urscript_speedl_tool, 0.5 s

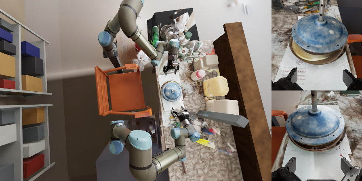R 394 1028 -51, -11 73 68, 99 0 15, 87. L 342 1026 270, 11 73 -68, -99 1 -16, 88. Camera 1115, 0 99 11, 100 0 0

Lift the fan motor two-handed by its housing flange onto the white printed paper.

halt
